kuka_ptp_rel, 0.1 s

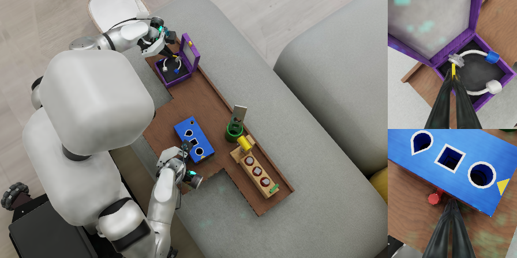R joints -7 -22 42 -19 13 -18 52, 217 -52 60, 56 30 -77, 47 -88 0, 0. L joints -47 46 -38 40 -42 -44 24, 352 253 97, 48 -45 -75, -69 -72 -1, 4. Camera 101 -280 1145, 16 26 -95, 85 -53 0

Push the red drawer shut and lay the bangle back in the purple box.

R: PTP_REL {A1 0.59, A2 -0.60, A3 0.02, A4 -2.43, A5 -0.52, A6 -0.57, A7 1.58}
L: PTP_REL {A1 -0.10, A2 0.08, A3 -0.09, A4 0.06, A5 0.03, A6 0.01, A7 0.00}
L: GRIP(0.0)
